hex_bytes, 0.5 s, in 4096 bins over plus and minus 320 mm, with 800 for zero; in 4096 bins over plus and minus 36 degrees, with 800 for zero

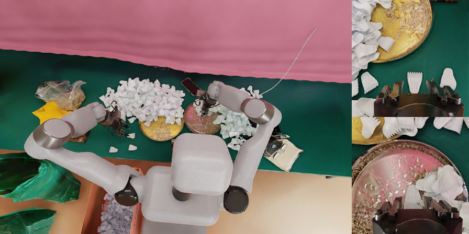R 203 1215 660, -13 99 3, 16 -1 99, 39. L -264 1173 503, 38 92 3, 8 0 -100, 45. Camera 1236, 2 89 46, 100 -2 0

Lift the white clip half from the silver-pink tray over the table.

7FF80080F80680D806A0F8008008008008008007AA
